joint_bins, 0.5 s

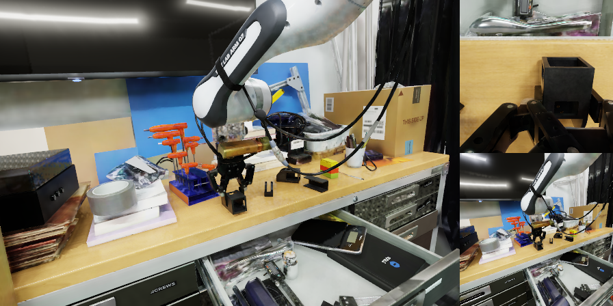R joints 16 30 -1 -96 0 125 11, 651 167 379, -2 -1 -100, -5 100 -1, 45. Camera 98 374 652, 91 -34 -23, -36 -93 -7

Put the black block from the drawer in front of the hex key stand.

128 128 128 127 128 130 128 202
